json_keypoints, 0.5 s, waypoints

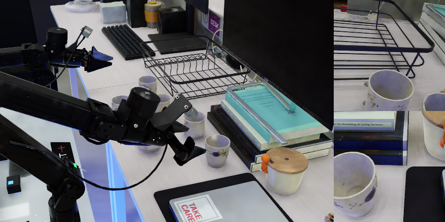R 317 -281 130, 90 11 -43, 9 -99 -8, 88. L 229 249 133, 95 -27 -14, -24 -95 19, 88. Camera -10 -1026 674, 29 82 -50, 94 -33 0
{"right": {"points": [209.0, -294.7, 181.5, 312.0, -227.8, 134.3, 321.2, -334.9, 125.7]}, "left": {"points": [115.1, 281.7, 149.8, 216.3, 197.8, 143.4, 242.7, 300.4, 123.5]}}

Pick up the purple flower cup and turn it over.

{"right": {"points": [304.9, -283.8, 230.7, 347.4, -208.1, 131.8, 390.2, -307.0, 133.3]}}
